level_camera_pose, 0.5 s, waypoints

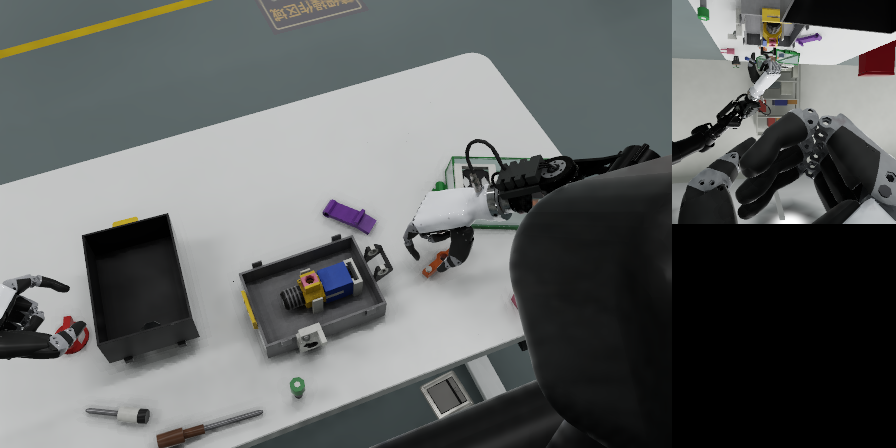R 148 926 551, -35 75 -56, -86 -2 50, 32, tips -68 111 187, -75 167 204, -73 119 151, -92 124 140, -112 129 130. L -319 725 368, 82 28 50, -53 1 85, 50, tips 48 106 185, 51 189 195, 53 126 143, 74 131 135, 94 134 126. Camera 968, 0 83 56, 100 0 0
R537731388465575444414498550032t500500500i500500500m500500500r500500500l500500500 L420681342582528550447501585050t500500500i500500500m500500500r500500500l500500500

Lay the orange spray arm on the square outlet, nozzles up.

R539734389463573443415498553030 L420681342582528550447501585054t500501500i500499500
